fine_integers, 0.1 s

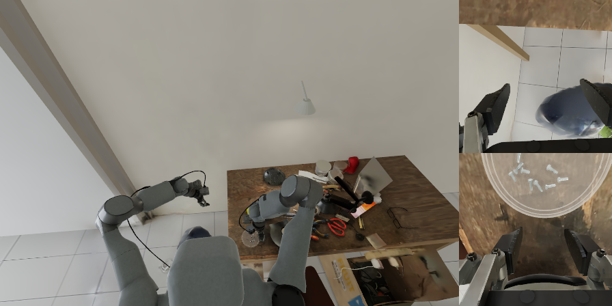R 377 -256 18, -2 -18 -98, 100 -7 -1, 51. L 610 60 116, 24 -39 -89, -97 -16 -19, 78. Camera -97 -57 1250, 70 -4 -72, -9 -100 -3
37685,-25560,1820,22036,20625,-2138,5083,61012,5956,11622,21934,-19425,6693,7823

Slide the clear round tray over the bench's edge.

37967,-25219,1195,21819,20626,-2178,4999,61012,5956,11622,21948,-19418,6689,7792
